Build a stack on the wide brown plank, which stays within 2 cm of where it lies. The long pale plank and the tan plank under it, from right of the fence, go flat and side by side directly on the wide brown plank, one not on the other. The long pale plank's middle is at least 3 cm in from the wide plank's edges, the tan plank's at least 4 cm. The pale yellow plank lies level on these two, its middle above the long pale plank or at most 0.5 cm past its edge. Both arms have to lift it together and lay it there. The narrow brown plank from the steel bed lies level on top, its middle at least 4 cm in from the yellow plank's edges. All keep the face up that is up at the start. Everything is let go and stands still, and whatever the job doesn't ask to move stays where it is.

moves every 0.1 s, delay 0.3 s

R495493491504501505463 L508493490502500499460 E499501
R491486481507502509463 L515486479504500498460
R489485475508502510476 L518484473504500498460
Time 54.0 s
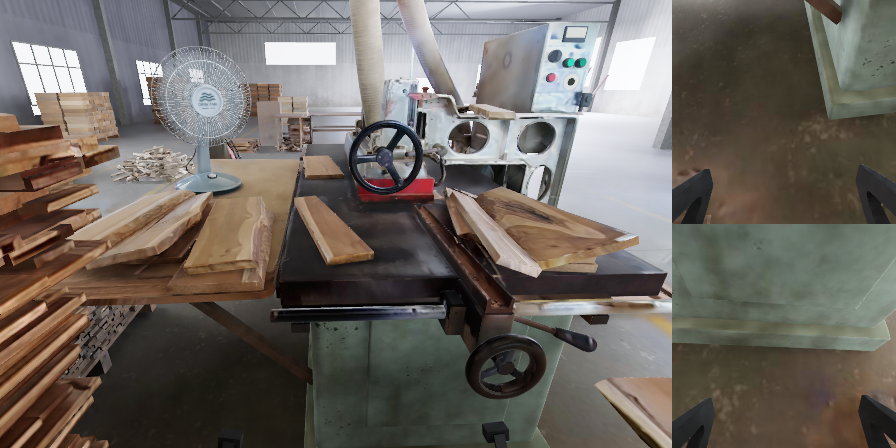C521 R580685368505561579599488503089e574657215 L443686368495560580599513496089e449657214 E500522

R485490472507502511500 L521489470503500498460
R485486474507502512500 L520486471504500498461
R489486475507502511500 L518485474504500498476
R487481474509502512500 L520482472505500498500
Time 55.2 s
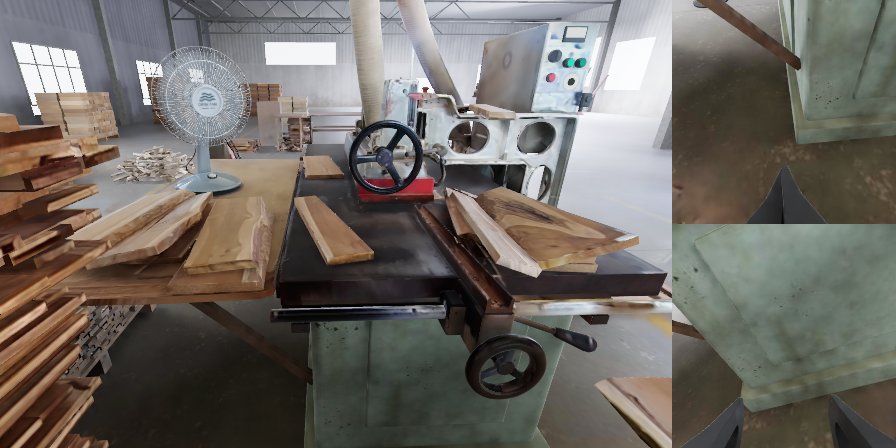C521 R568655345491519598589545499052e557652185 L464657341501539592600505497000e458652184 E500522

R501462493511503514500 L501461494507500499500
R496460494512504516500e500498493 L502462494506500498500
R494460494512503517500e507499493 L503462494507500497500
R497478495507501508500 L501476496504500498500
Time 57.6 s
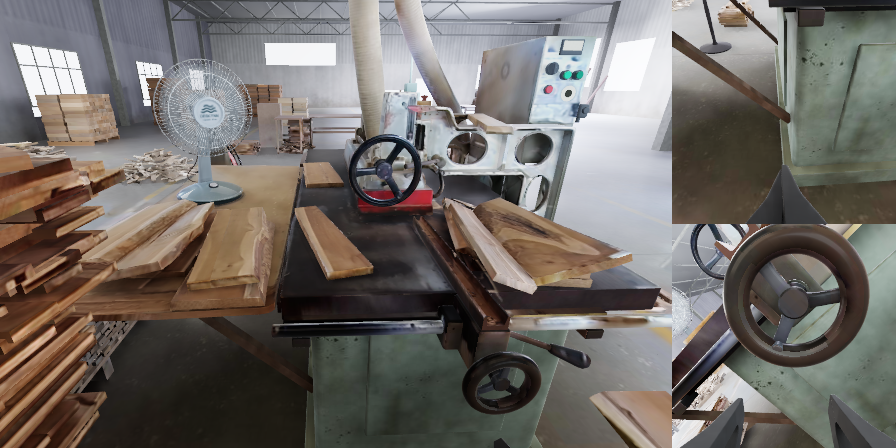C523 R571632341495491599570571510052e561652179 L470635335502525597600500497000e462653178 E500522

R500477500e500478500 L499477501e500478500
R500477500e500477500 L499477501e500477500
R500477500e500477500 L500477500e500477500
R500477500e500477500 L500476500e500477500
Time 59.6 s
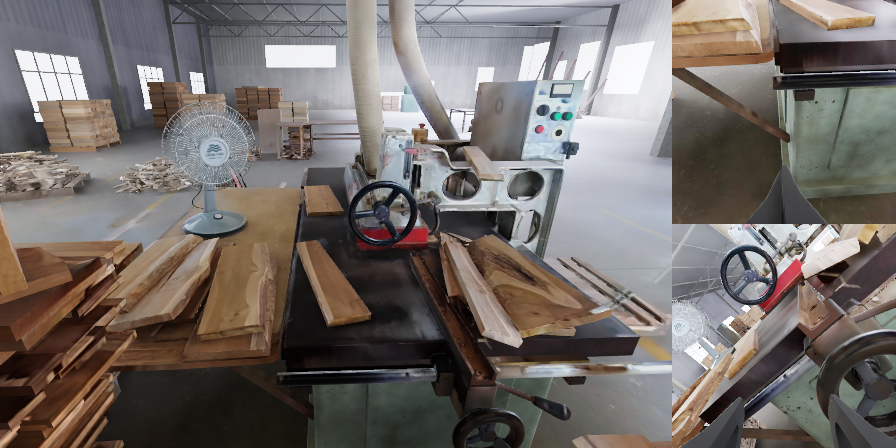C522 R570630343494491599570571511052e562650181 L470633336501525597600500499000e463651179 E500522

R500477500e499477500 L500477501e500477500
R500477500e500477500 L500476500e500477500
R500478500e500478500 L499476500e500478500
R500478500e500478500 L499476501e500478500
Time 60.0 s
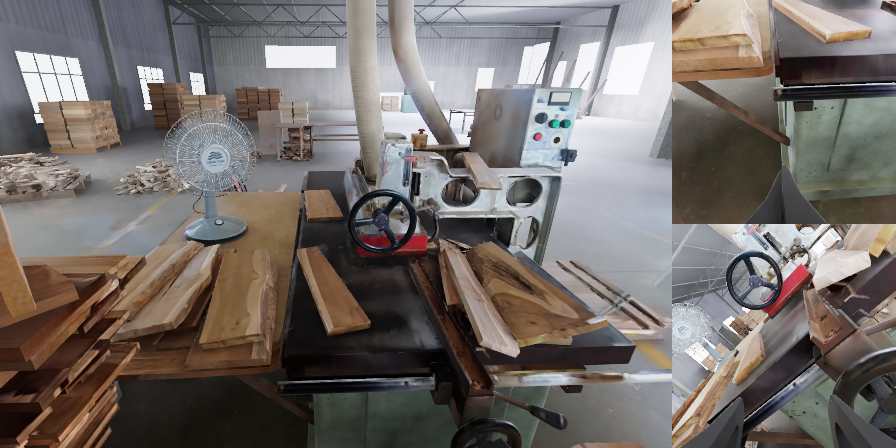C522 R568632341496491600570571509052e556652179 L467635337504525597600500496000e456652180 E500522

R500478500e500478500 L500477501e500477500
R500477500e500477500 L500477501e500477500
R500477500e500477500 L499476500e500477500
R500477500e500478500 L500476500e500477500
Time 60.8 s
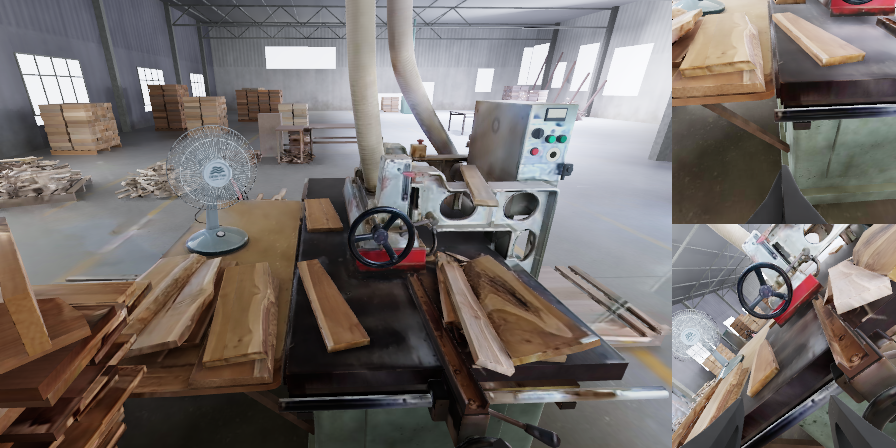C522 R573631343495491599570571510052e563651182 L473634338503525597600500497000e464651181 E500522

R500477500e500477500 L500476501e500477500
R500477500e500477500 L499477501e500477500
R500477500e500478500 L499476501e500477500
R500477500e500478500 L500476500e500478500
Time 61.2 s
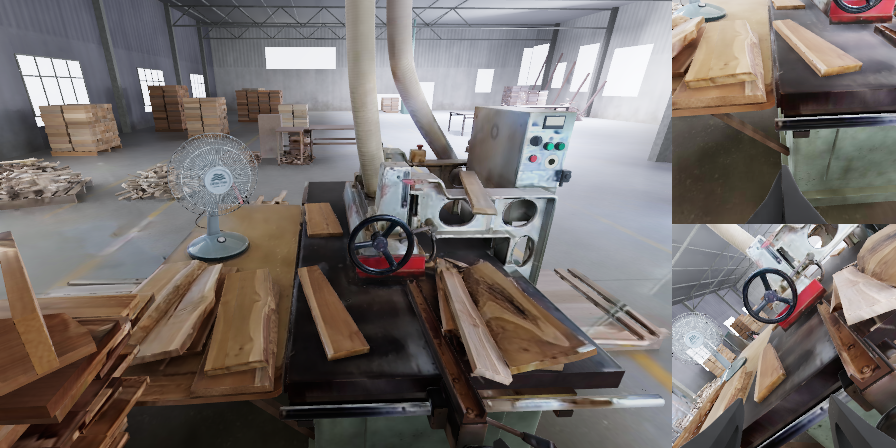C522 R569629340495491599570571510052e559649179 L469632335503525597600500497000e460650178 E500522

R500477500e500478500 L500476500e500478500
R500477500e500478500 L500477501e500477500
R500477500e500477500 L500477501e500477500
R500477500e500477500 L500476501e500477500
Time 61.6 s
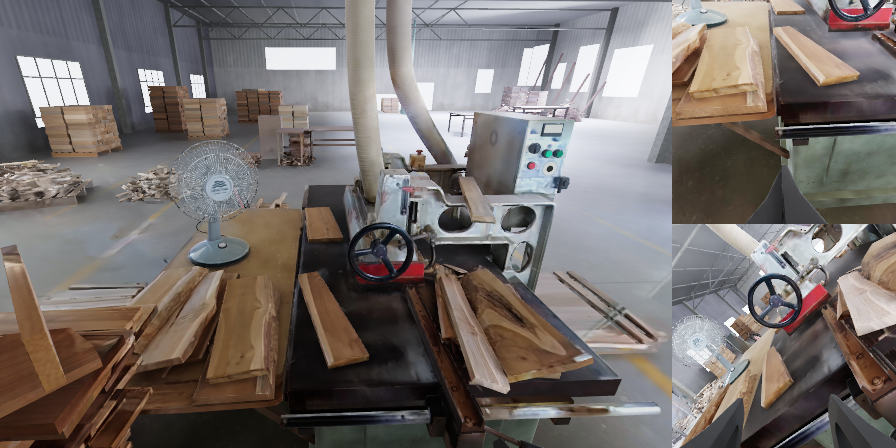C523 R571635335496491599570571510052e560654174 L471638330503525597600500497000e461655174 E500522

R500482500e500483500 L499481500e500482500
R500490500e500490500 L499488500e500490500
R500496500e500495500 L499495500e500495500
Re500497500 L500497501e500497500
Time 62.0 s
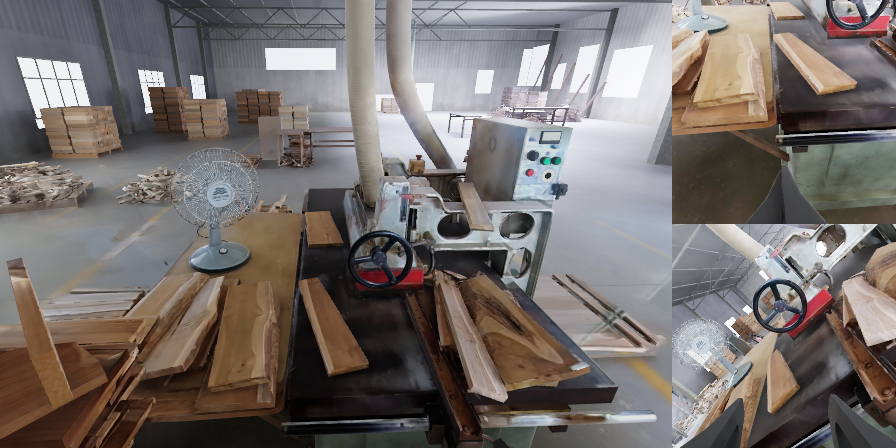C522 R571630341495491599570571510052e561651179 L471633336503525597600500497000e462651179 E500522

Re500497500 L500498501e500497500
Re500497500 Le500497499
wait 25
B505500499
B510500498
B515500498
B518500498
B520500498
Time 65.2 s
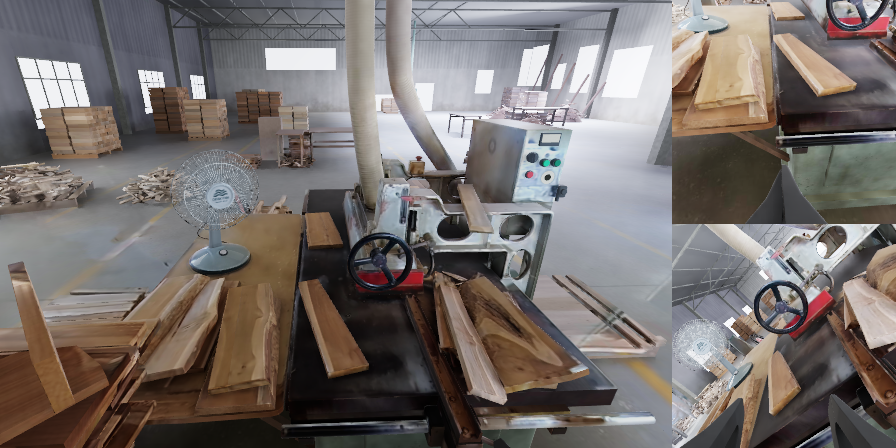C522 R571631341496491599570571510052e561651181 L471634336503526597600500497000e462652180 E500522

B520500498
B520500498
B520501498
B520501498
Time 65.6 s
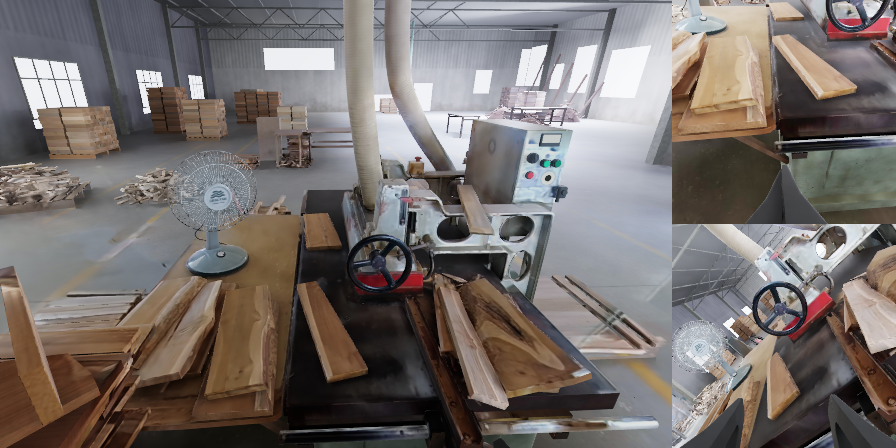C522 R567637342494491599570571511052e558657181 L466640336502526597600500498000e459657179 E500522

B520501498
B520501498
B520501498
B520501498
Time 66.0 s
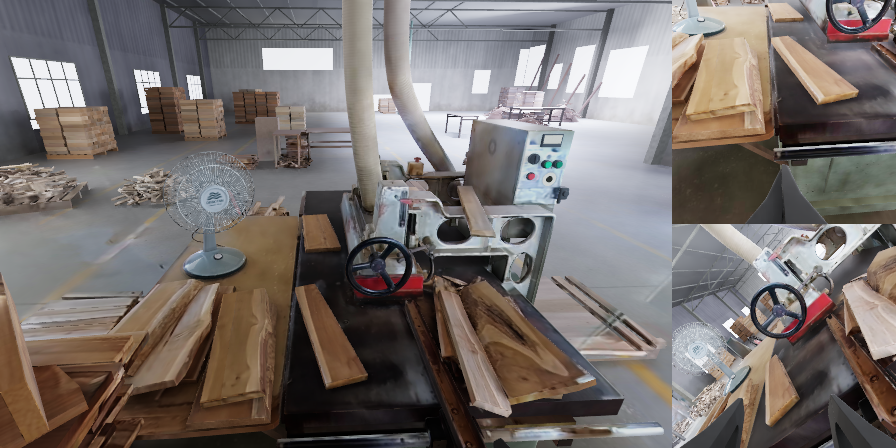C523 R570633343495491599570571510052e560653181 L469637337503526597600500497000e461654180 E500522

B520501498
B520501498
B520501498
B520501498
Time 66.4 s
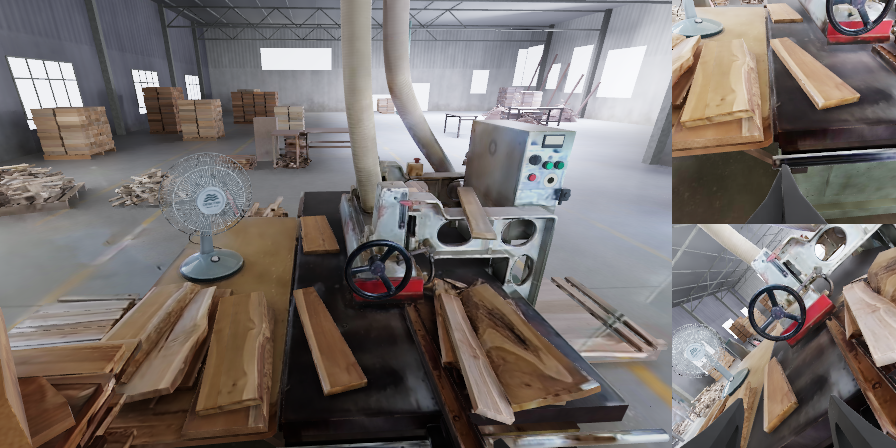C521 R570633339494491599570571511052e562653177 L470636332501526597600500498000e463653175 E500522

B519501498
B519501498
B519501498
B520501498
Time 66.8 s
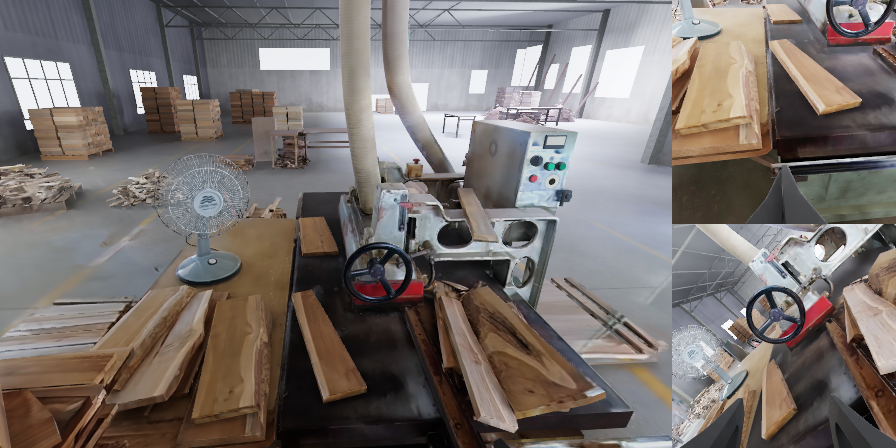C522 R569634343495491599570571510052e559654182 L469638337502526597600500498000e460655180 E500522

B520501498
B520501498
B520501498
B520501498
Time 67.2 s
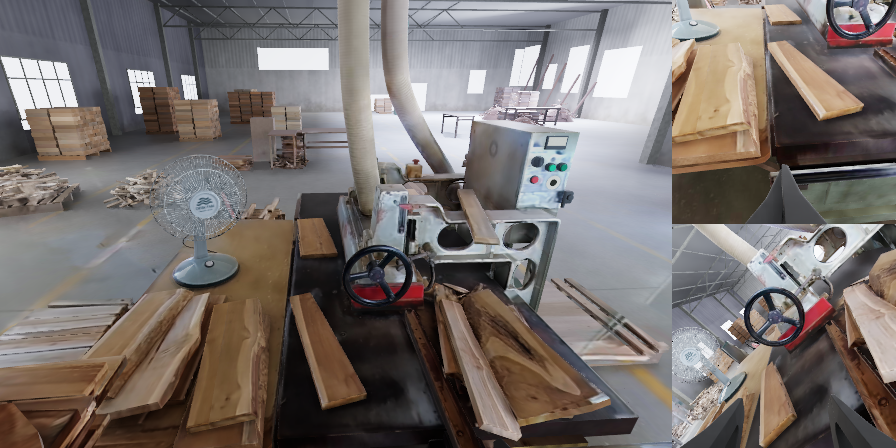C522 R570636346495491599570571510052e561656184 L470639340502526597600500498000e462656183 E500522

B520501498
B520501498
B520501498
B520500498
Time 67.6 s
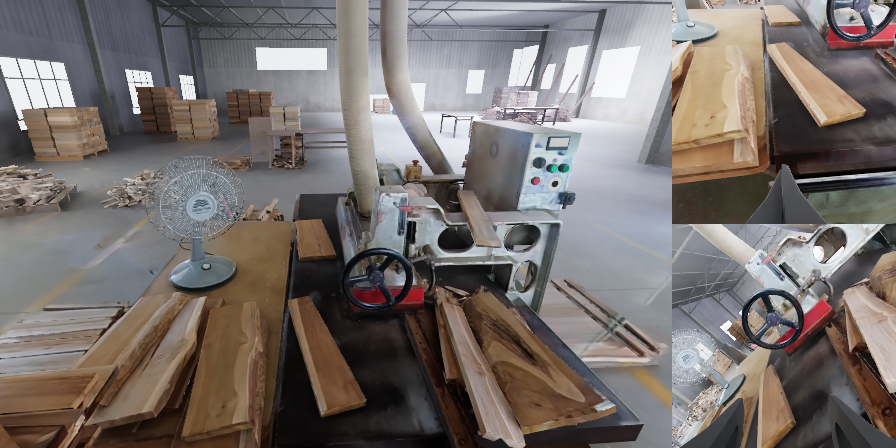C523 R570638342495491599570571510052e560657180 L470641337503526597600500497000e461658180 E500522

B520500498
B520500498
B520500498
B520500498
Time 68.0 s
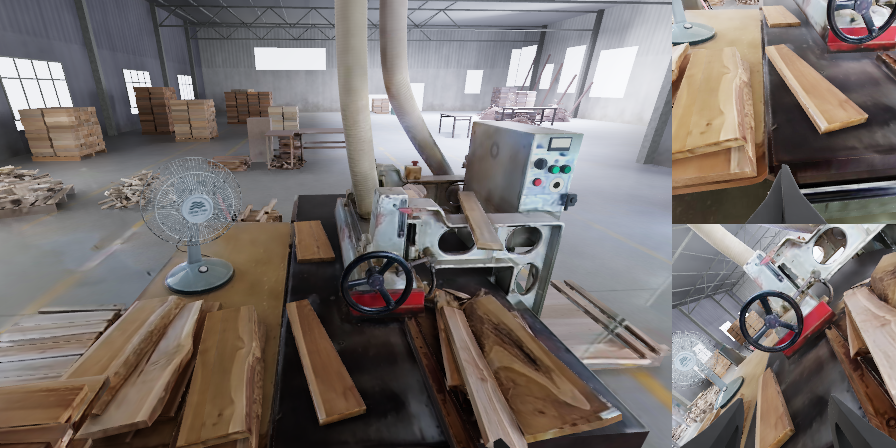C522 R570633343495491599570571510052e559653181 L469637337503526597600500497000e460654181 E500522

B520500498
B520500498
B520500498
B520500498
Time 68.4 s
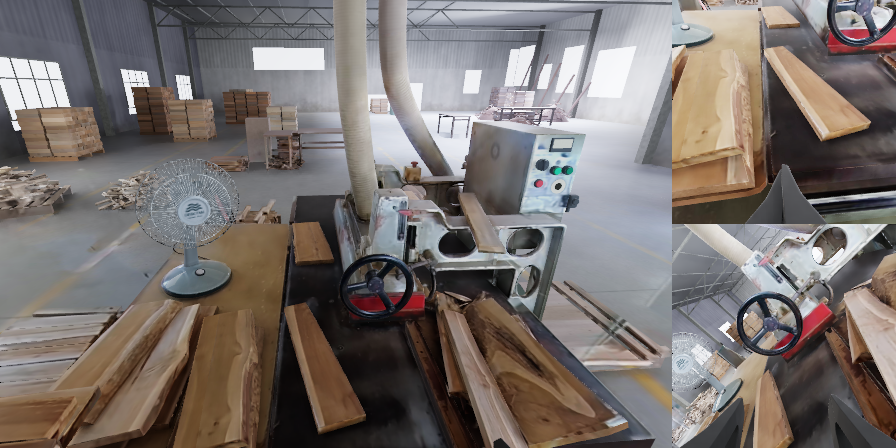C523 R571637345495491599570571510052e562657184 L471640339502526597600500498000e463658183 E500522

B520500498
B520500498
B520500498
B519500498
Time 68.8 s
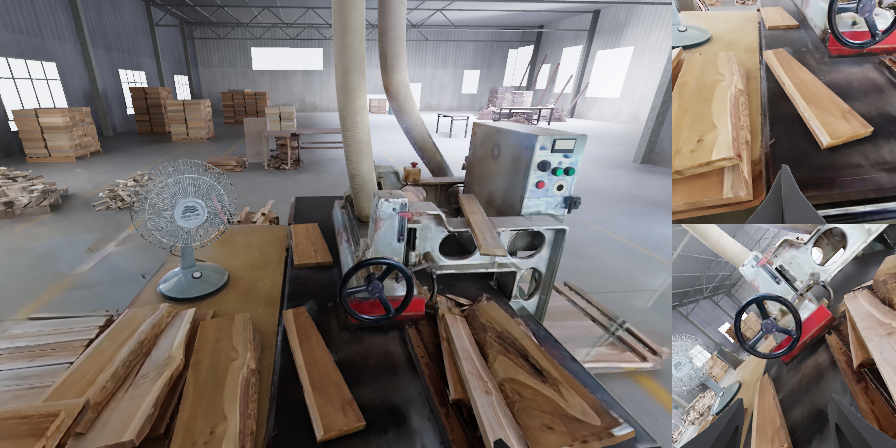C522 R572634338495491599570571510052e562654176 L472637332502526597600500497000e463655175 E500522

B519500498
B519499498
B520499498
B520499498
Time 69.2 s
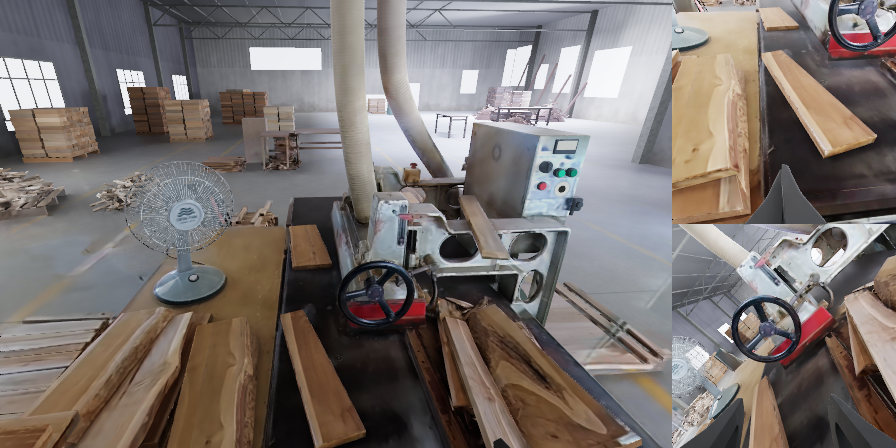C522 R569631343496491599570571509052e557651181 L468635338503526597600500496000e458652181 E500522

B520499498
B520499498
B520499498
B520499498
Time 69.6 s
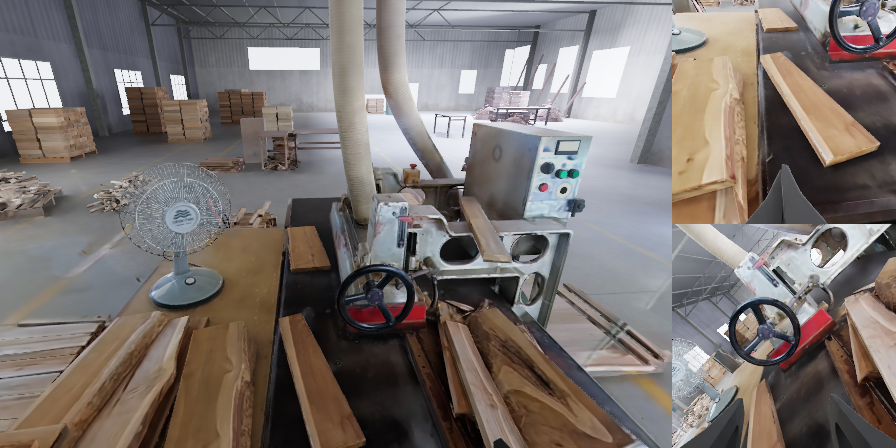C522 R574636339496491599570571510052e564656178 L474639334503526597600500497000e465656178 E500522

B520499498
B520499498
B520499498
B520499498
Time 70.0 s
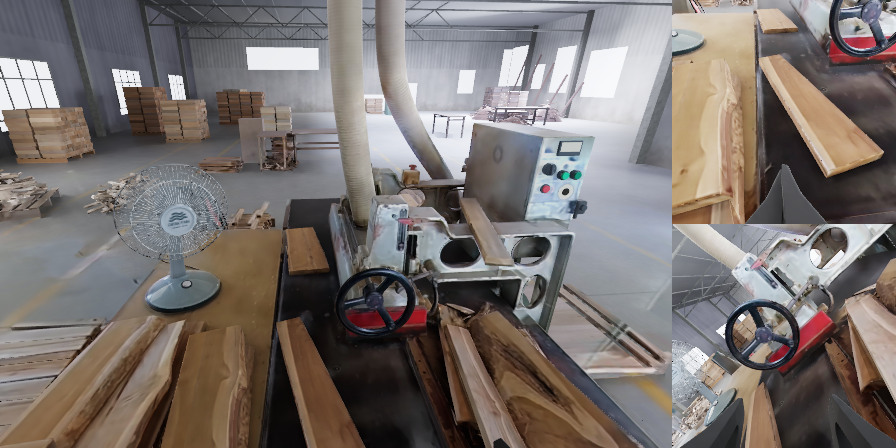C522 R570637342497491600570571508052e556657181 L469640339505526596600500495000e457658183 E500522

B520499498
B520499498
B520499498
B520499498
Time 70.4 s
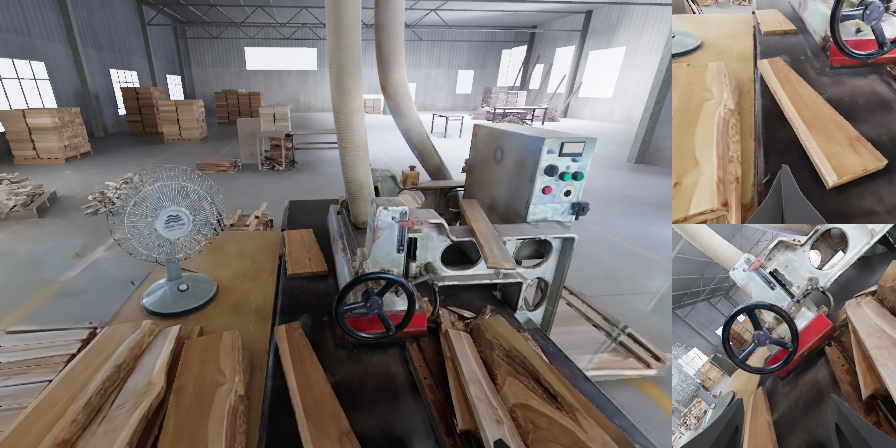C522 R568632345496491600570571509052e556652184 L467635341504526597600500496000e457652185 E500522

B520499498
B520499498
B520499498
B520499498
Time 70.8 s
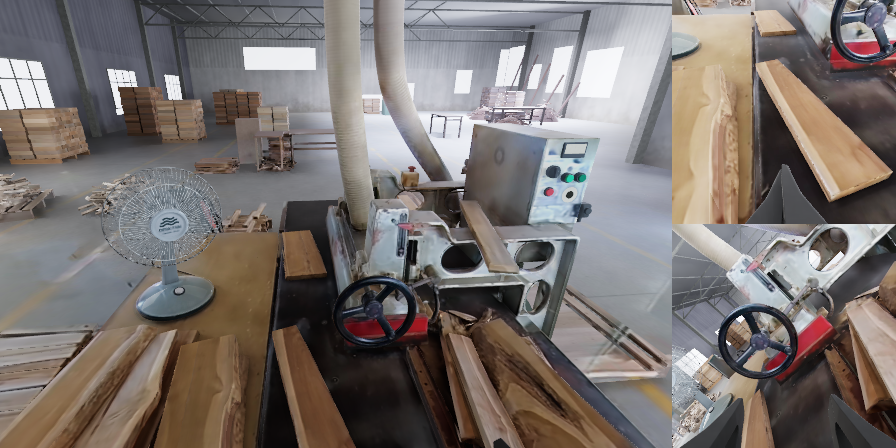C522 R570632341496491599570571510052e559652180 L470635337503526597600500497000e460653180 E500522

B520499498
B520499498
B520499498
B520499498
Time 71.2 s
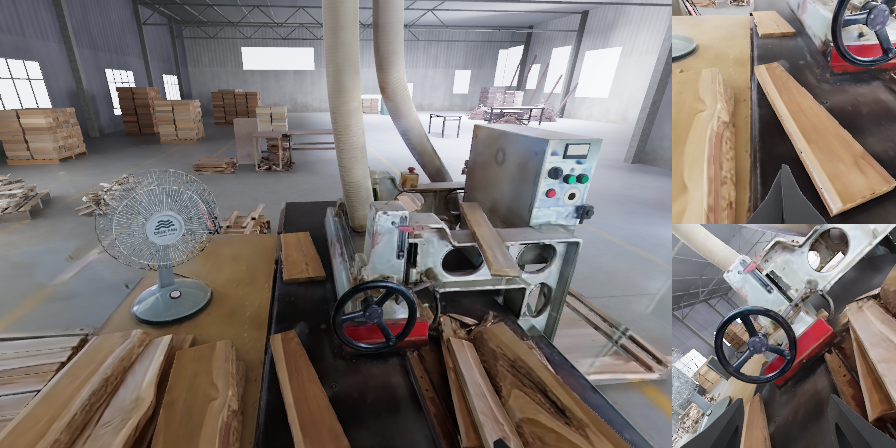C522 R569631339496491599570571510052e558651178 L469634334503526597600500497000e459651177 E500522

B520499498
B520499498
B520499498
B520499498
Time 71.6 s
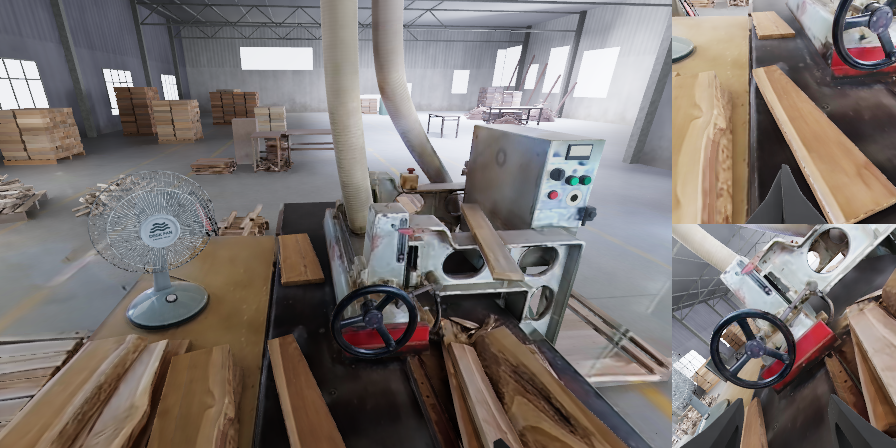C523 R569634342496491599570571510052e559654180 L469637337503526597600500497000e460655180 E500522

B520499498
B520499498
B520499498
B520499498
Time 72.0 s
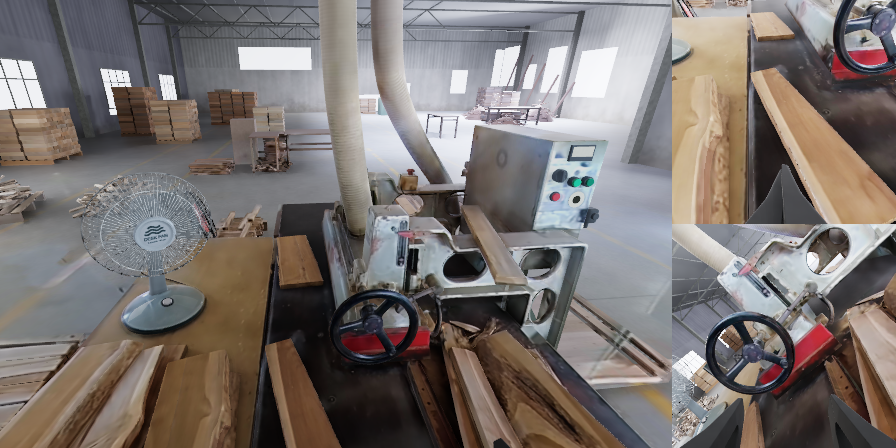C522 R570629342497491600570571509052e557649181 L470632338504526597600500496000e458650182 E500522

B520499498
B520499498
B520499498
B520499498
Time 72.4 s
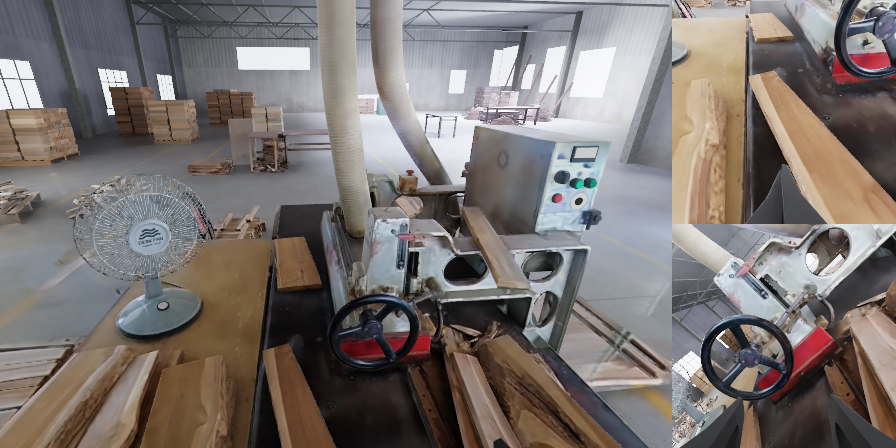C522 R570629342495491599570571510052e561648181 L470632337502526597600500497000e462649180 E500522

B520499498
B520499498
B520499498
B520499498
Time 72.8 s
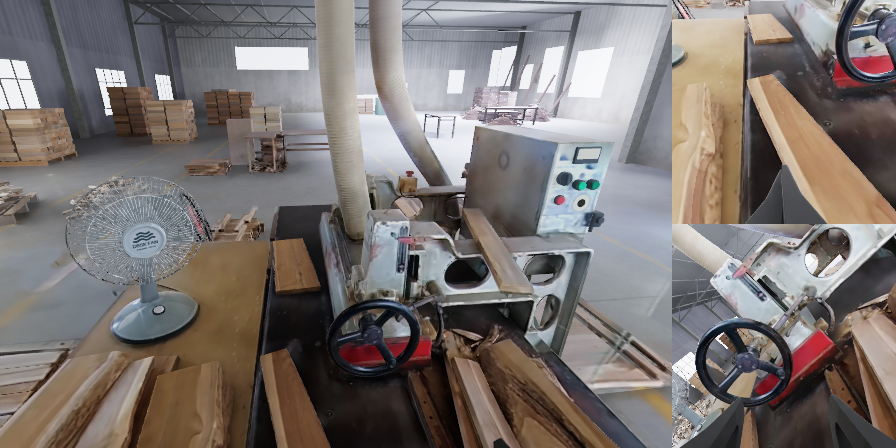C522 R569633342494491599570571510052e561653180 L469637336502526597600500498000e462654179 E500522

B520499498
B520499498
B520499498
B520499498
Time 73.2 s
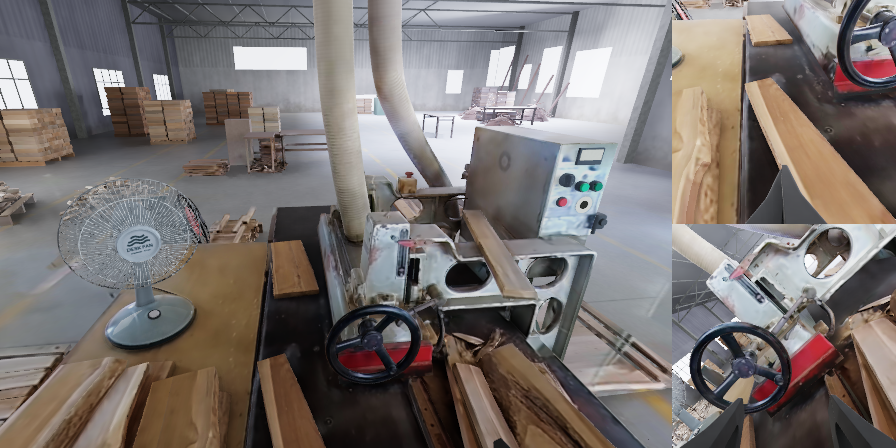C522 R572633343495491599570571510052e563653181 L472636337502526597600500497000e464654180 E500522

B520499498
B520499498
B520499498
B520499498
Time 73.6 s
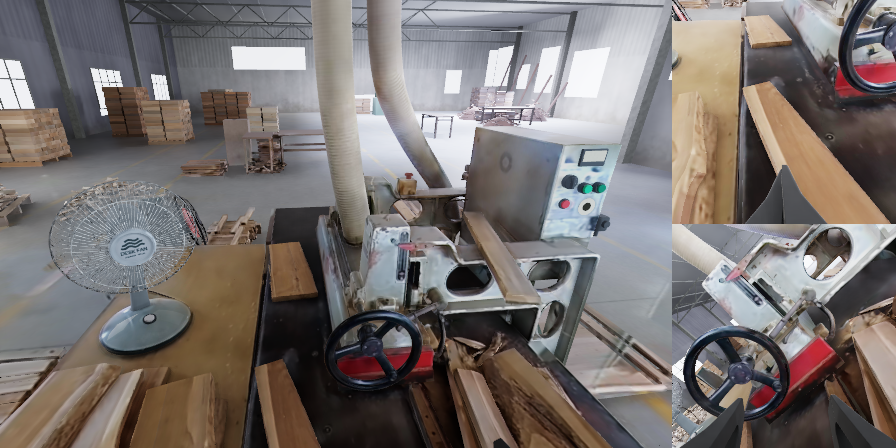C523 R569635340496491600570571509052e557655179 L469639336504526597600500496000e458656179 E500522

B520499498
B520499498
B520499498
B520499498
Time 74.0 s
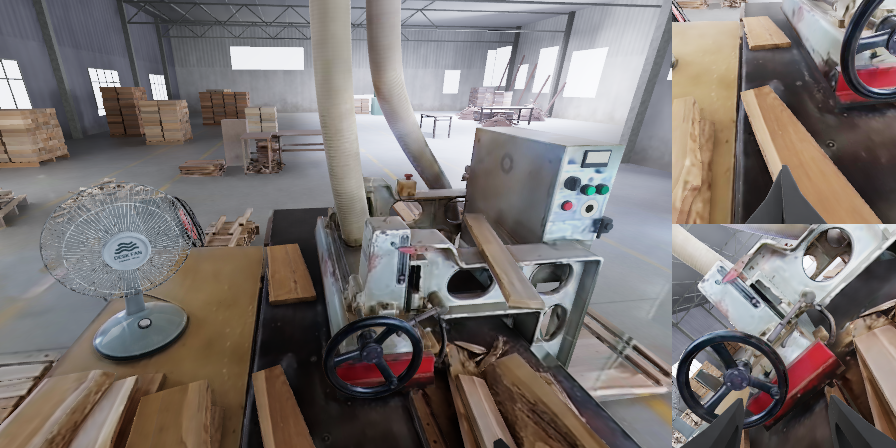C522 R565634344495491599570571510052e556654183 L465637339502526597600500498000e457654182 E500522

B520499498
B520500498
B520500498
B520499498
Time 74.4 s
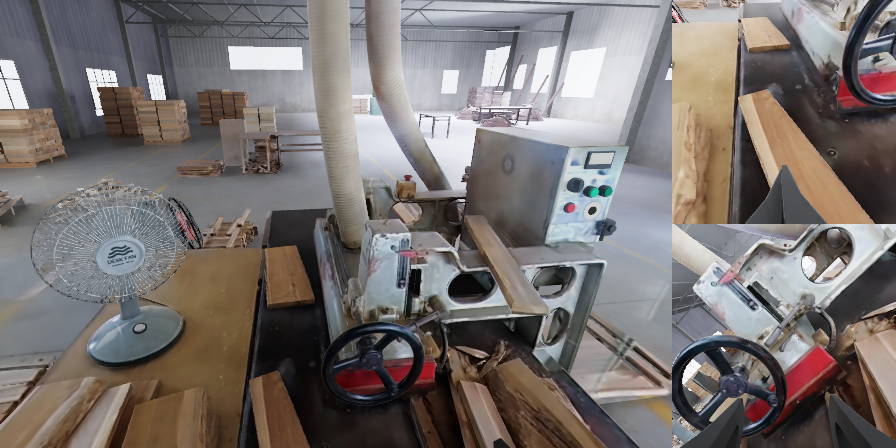C522 R568634342496491599570571509052e557654181 L468637337503526597600500497000e458654181 E500522

B520499498
B520499498
B520499498
B520499498
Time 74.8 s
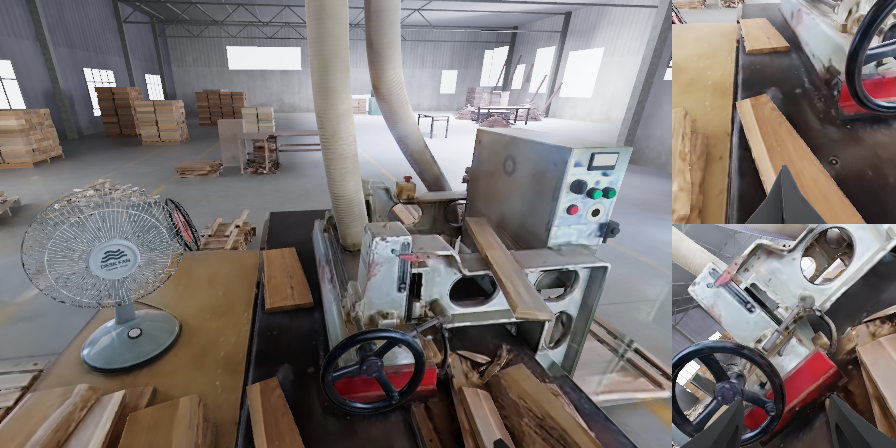C522 R572634342495491599570571510052e561653181 L471637337503526597600500497000e462654180 E500522

B520499498
B520499498
B520499498
B520499498
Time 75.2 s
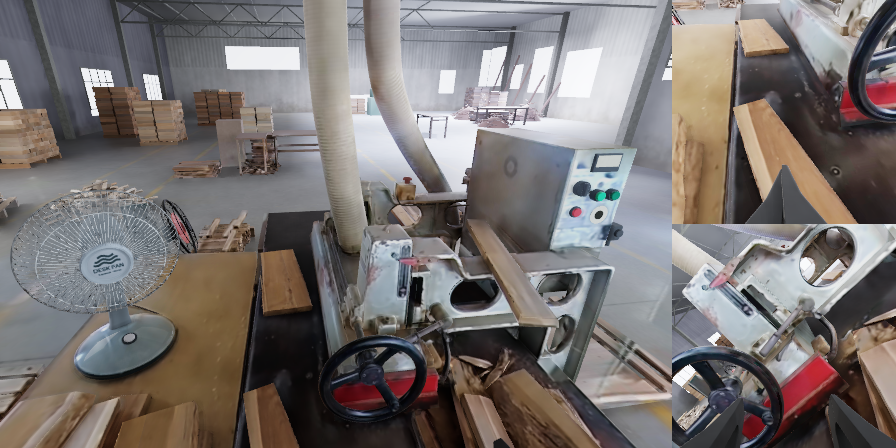C522 R568634341496491599570571509052e557654179 L468638336503526597600500496000e458655180 E500522

B515499499
B510499499
B505499500
hold
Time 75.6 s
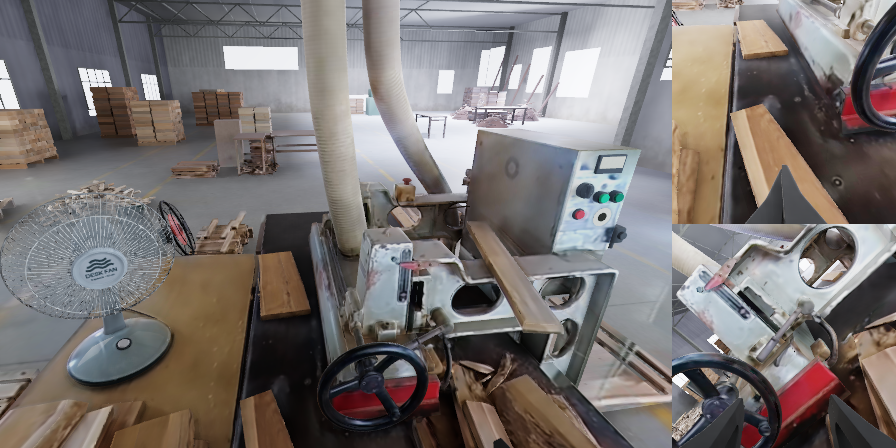C523 R571636342495491599570571510052e561656180 L471639337503526597600500497000e462657180 E500522

hold
hold
E580648
E580648
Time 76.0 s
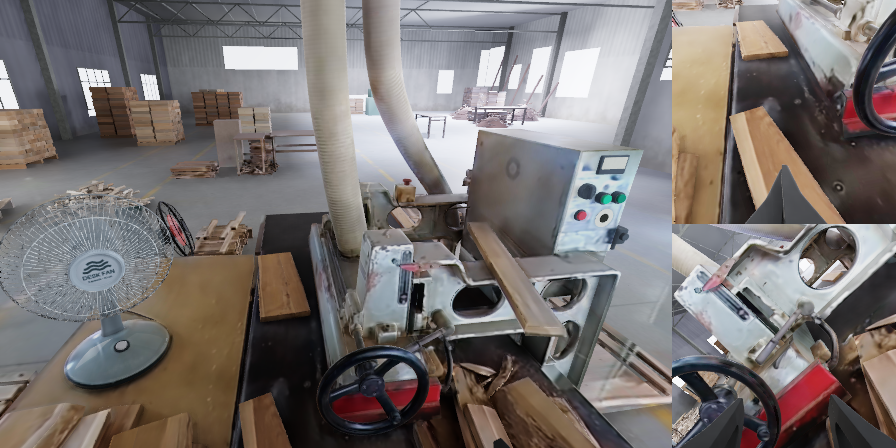C522 R568635339495491599570571510052e558655178 L468638334502526597600500497000e459655177 E506531

E548607
E504533
hold
hold
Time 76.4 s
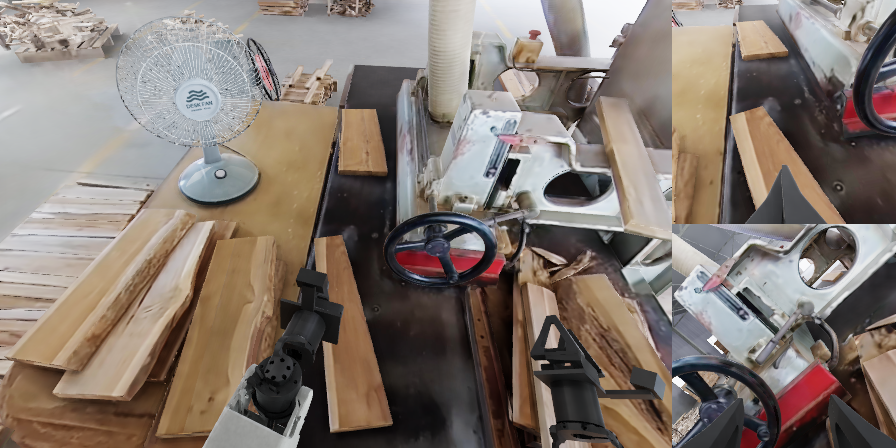C545 R591626317523491597570571490052e536646165 L493629340530526592595500469000e441646192 E516548

Le498499501
L501500502501501501500e498499502
L501501506502502502500e499500506
L502501510502503503500e500502509
L502502514502503504500e500503514
L502503517503503505500e500504517
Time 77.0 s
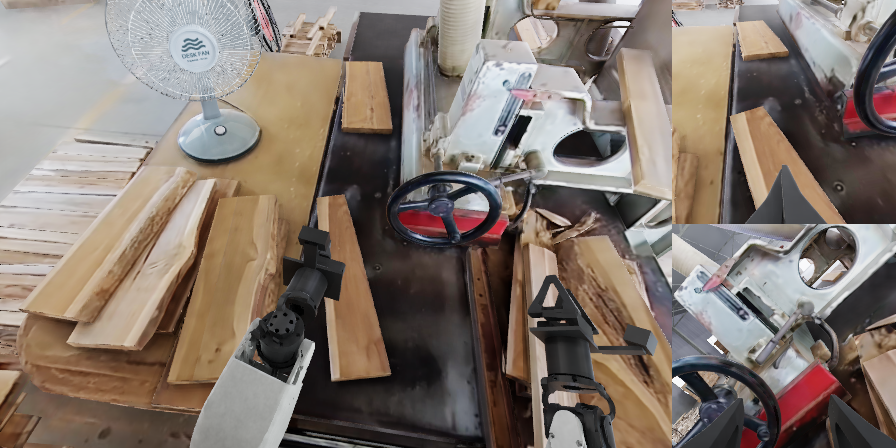C553 R594628315523491597570571490052e539648163 L497631338530525592595501468000e444649191 E516552

L504504520504504506500e500504519
L503506522504504506500e500504521
L503506525504505507500e501504524
L502507528504506508500e501504527
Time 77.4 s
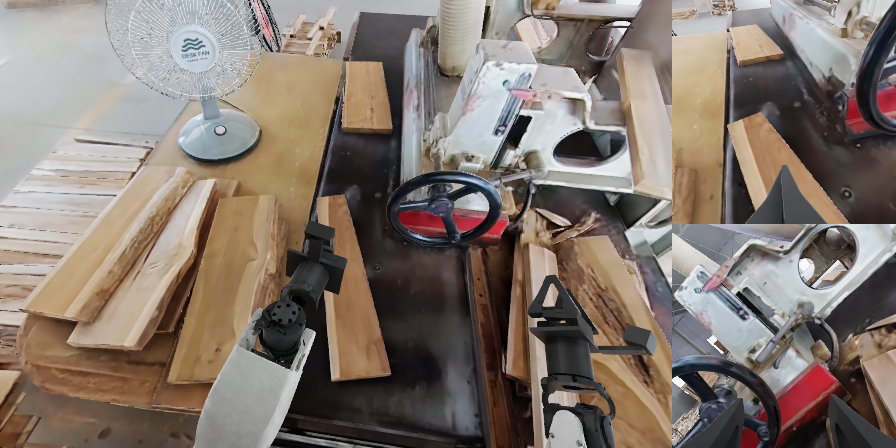C553 R594628315523491597570571490052e539648163 L498634345533524591593509463000e444650197 E516552

L502508530504506509500e501504529
L501509532504506510500e501504532
L501510533504507511500e501503533
L499511535503507511500e501502535
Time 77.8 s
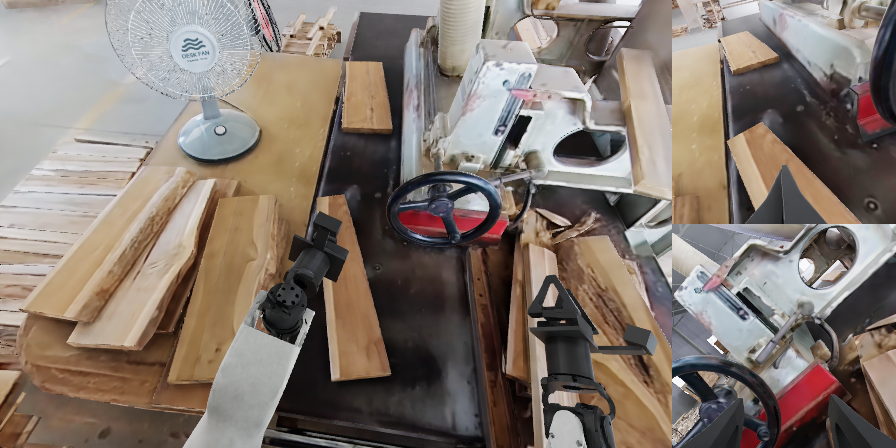C553 R594628315523491597570571490052e539648163 L499637354537523590588520458000e444652205 E516552

L497511537502507512500e501501537
L496512538501507513500e501500539
L494513539501507513500e501499540
L492514539500508513500e501498541
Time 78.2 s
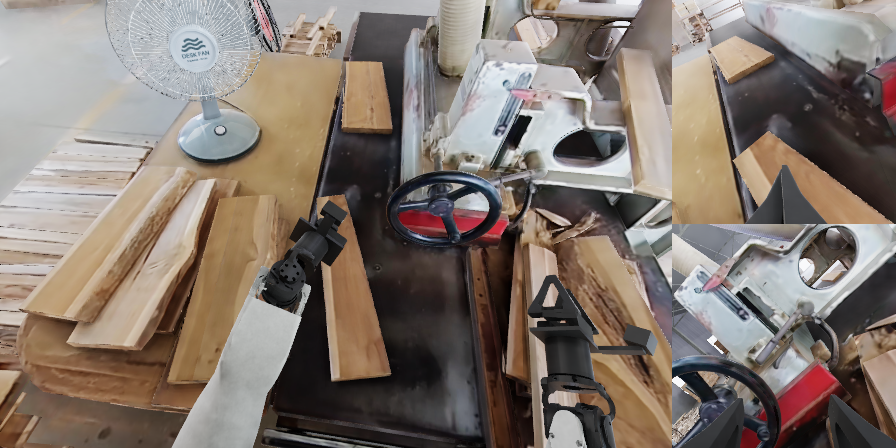C553 R594628315523491597570571490052e539648163 L499643366542527586579535450000e445653218 E516552

L488515540499508514500e502496541
L484514540498507515500e502494542
L482513539497506515500e502493543
L480513538496506514500e501491543
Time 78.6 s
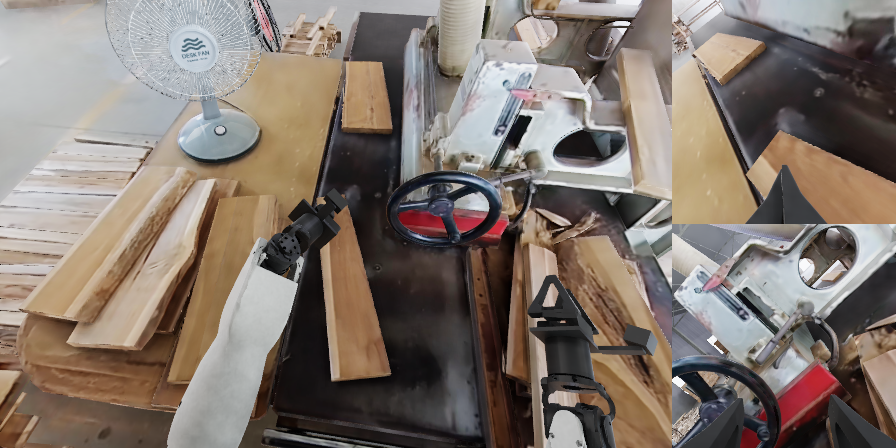C553 R594628315523491597570571490052e539648163 L496652382546538580563550440000e446653234 E516552

L477514537495506514500e501489543
L473513535493506515500e501488543
L471511533492505515500e501486543
L469509532492505514500e501485542
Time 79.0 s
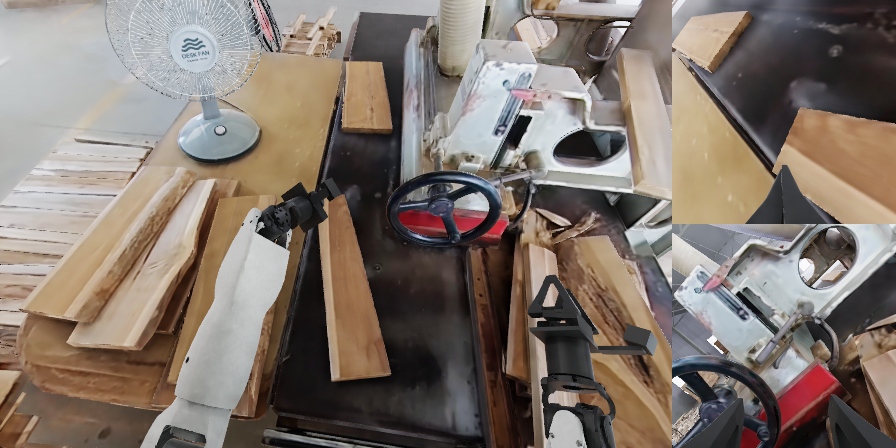C553 R594628315523491597570571490052e539648163 L487660395543553573545557431000e446650250 E516552

L467508529491505513500e501483540
L464507526490503513500e501482539
L464505522489503512500e500481537
L464503519489503511500e500480536
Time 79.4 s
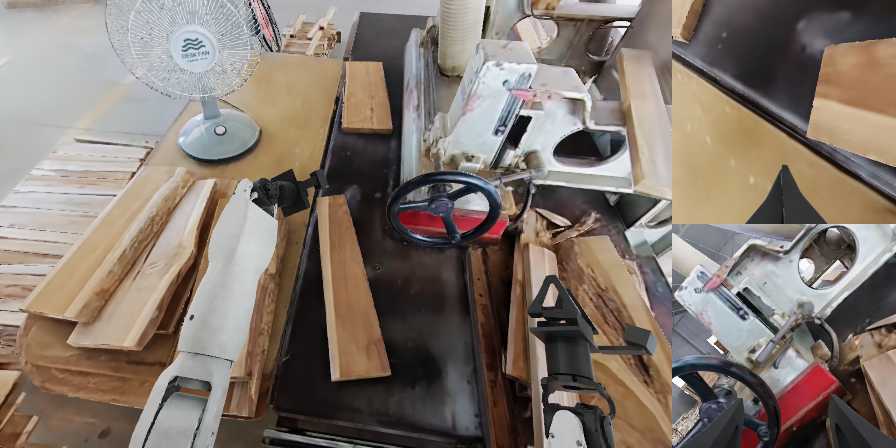C553 R594628315523491597570571490052e539648163 L475667406536570561529554421000e447645265 E516552

L463501516488502511500e500479535
L463499513488501511500e500479533
L464497511488501510500e499478532
L466495508488501509500e499478530
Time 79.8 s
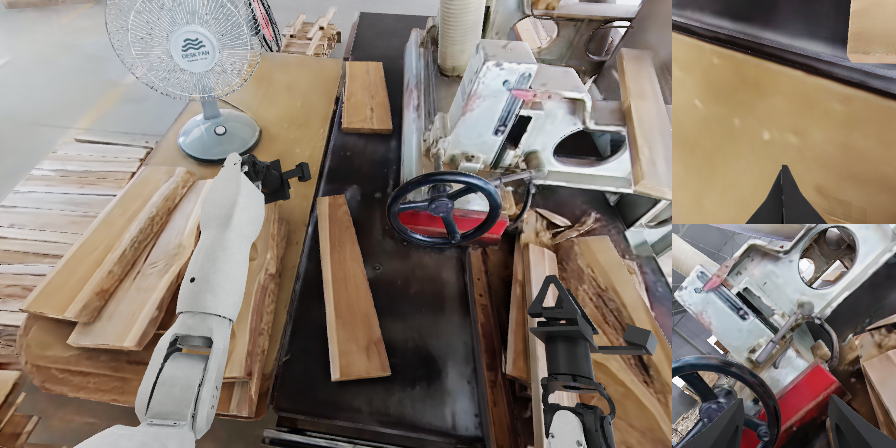C553 R594628315523491597570571490052e539648163 L462670411526583549519545413000e447639276 E516552

L466493505488501508500e499478528
L468492503488501507500e499479526
L471491501488500507500e499479524
L474490500489500506500e499480521
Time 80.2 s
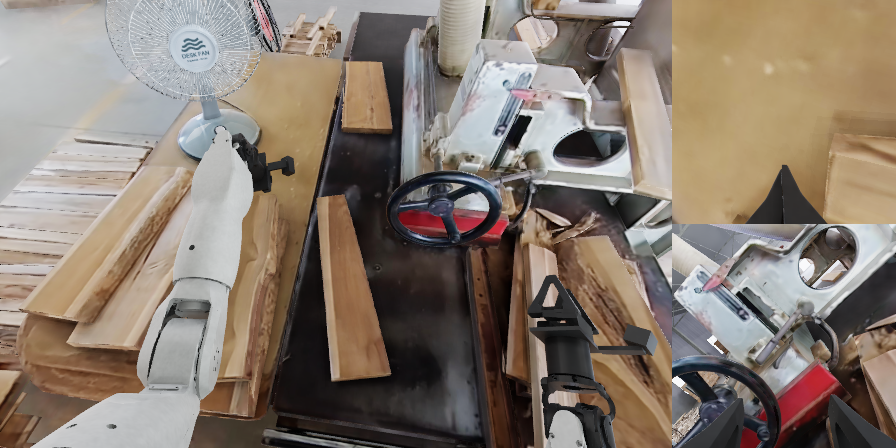C553 R594628315523491597570571490052e539648163 L447670413514594530511529405000e447631288 E516552

L476489499490500505500e499481519
L478489498491500505500e499483517
L480490497491500504500e499484515
L484491497492500503500e499486513
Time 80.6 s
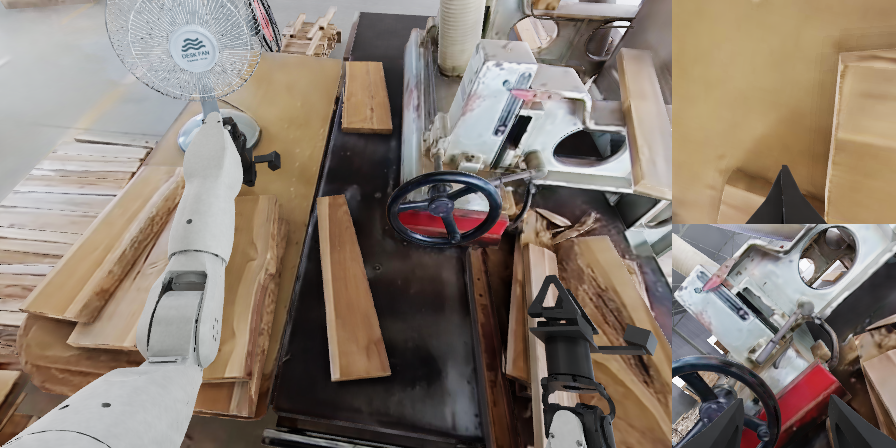C553 R594628315523491597570571490052e539648163 L438669412507598517509516402000e447625295 E516552

L486491498494500503500e499488511
L488492498495500502500e499490508
L492493498496500501500e499492506
L495495499e499495504
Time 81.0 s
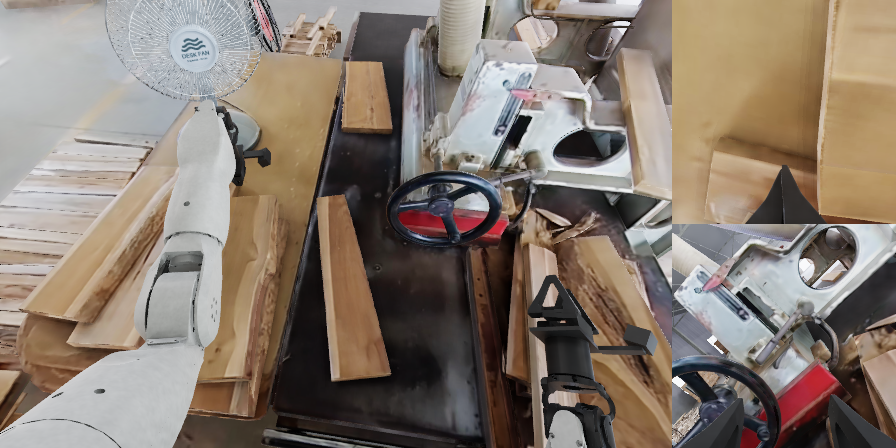C553 R594628315523491597570571490052e539648163 L431666411501600506509506401000e447621300 E516552

L497496500e499497501
L498498500
L498499499
L498498500
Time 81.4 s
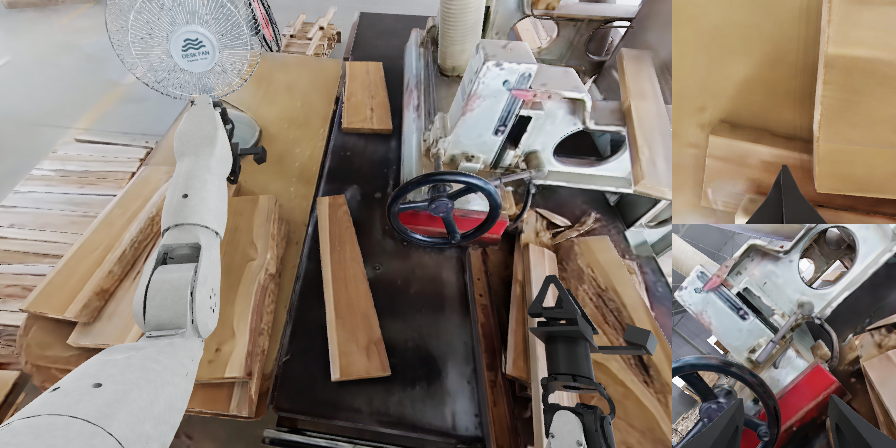C553 R594628315523491597570571490052e539648163 L429665410500600503509503400000e446619302 E516552

L499498500
L499498500
L500498500
L500498500
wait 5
L502508499
L504517497500499501500
Re523500492 L505525496
Re528500490 L506527495
L509529492
R503499499500500500500 L509527492
R499500500501500506500 L507517486501499500500
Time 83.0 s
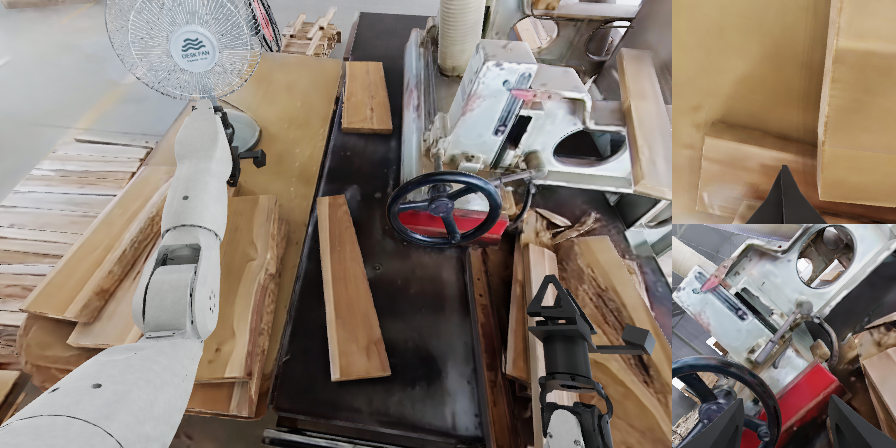C553 R592628316522491597569571490052e541648162 L428671410499600503510503401000e446620301 E516552

R498499501502500509500e511499496 L504509479
R499499500502500510500e513499495 L504505475502500500500
R500499500502499509500 L503505474
R502499499502499509500 L503506471500500500500
